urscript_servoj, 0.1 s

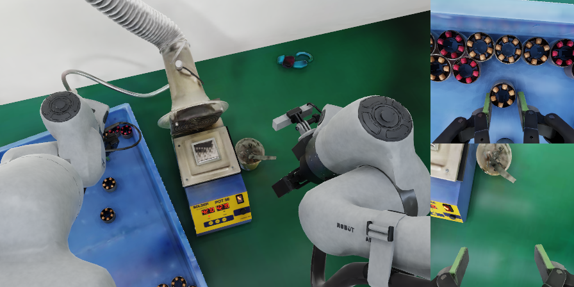R joints 6 -11 4 -154 4 157 -5, 459 -223 173, 23 5 -97, 25 -97 1, 90. L joints -20 46 12 -97 -8 154 -18, 719 208 19, 22 4 -97, 26 -96 2, 39. Camera 184 39 893, 49 -14 -86, -28 -96 0
servoj([0.1097, -0.1839, 0.0728, -2.6859, 0.0665, 2.7350, -0.0950]) # right
rq_move(1) # right
servoj([-0.3501, 0.7959, 0.2164, -1.6961, -0.1444, 2.6869, -0.3222]) # left
rq_move(145) # left

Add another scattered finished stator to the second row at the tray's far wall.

servoj([-0.4358, 0.7110, 0.2780, -1.8796, -0.1158, 2.8264, -0.3604]) # left
rq_move(204) # left
